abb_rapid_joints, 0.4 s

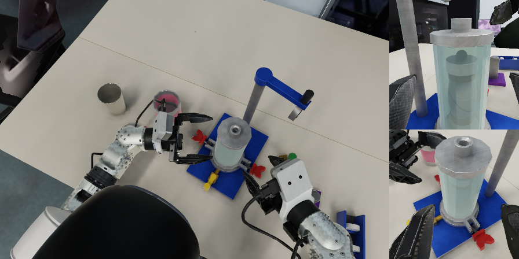R joints -34 -58 3 -32 63 54 22, 286 -64 172, 46 78 -43, 86 -51 0, 55. L joints -19 21 3 0 -25 -1 -57, 303 58 128, 48 -86 15, -87 -49 0, 83. Camera 92 -37 697, 34 21 -92, 52 -85 0
T_ROB_R: MoveAbsJ [-33.9,-58.4,2.8,-32.2,62.9,54.2,22.5], vmax, fine, tool0;
T_ROB_R: g_MoveTo 55.5;
T_ROB_L: MoveAbsJ [-19.0,20.6,2.6,0.0,-24.8,-0.9,-57.3], vmax, fine, tool0;
T_ROB_L: g_MoveTo 82.8;

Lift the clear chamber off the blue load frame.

T_ROB_R: MoveAbsJ [-33.8,-58.4,2.8,-32.2,62.9,54.1,22.5], vmax, fine, tool0;
T_ROB_R: g_MoveTo 56.2;
T_ROB_L: MoveAbsJ [-23.3,17.5,-1.2,0.7,-21.3,1.4,-52.7], vmax, fine, tool0;
T_ROB_L: g_MoveTo 77.8;
